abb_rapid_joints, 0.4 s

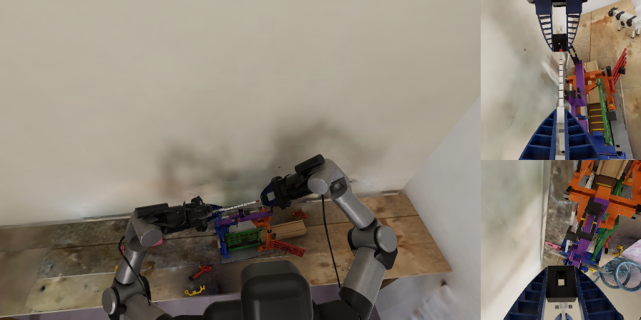R joints -83 -62 32 -88 -106 85 33, 454 -74 335, 23 58 -78, -91 -15 -38, 30. L joints -46 60 6 -113 103 78 133, 408 101 360, 34 -83 -45, -91 -17 -39, 8. Camera -65 41 1203, 65 -4 -76, -9 -100 -3
T_ROB_R: MoveAbsJ [-83.2,-62.5,31.6,-88.3,-105.6,85.0,33.3], vmax, fine, tool0;
T_ROB_R: g_MoveTo 29.9;
T_ROB_L: MoveAbsJ [-46.5,59.6,6.0,-112.6,102.5,77.7,133.0], vmax, fine, tool0;
T_ROB_L: g_MoveTo 7.8;

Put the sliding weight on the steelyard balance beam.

T_ROB_R: MoveAbsJ [-86.5,-61.8,34.3,-90.6,-102.4,85.9,37.0], vmax, fine, tool0;
T_ROB_R: g_MoveTo 0.0;
T_ROB_L: g_MoveTo 0.0;
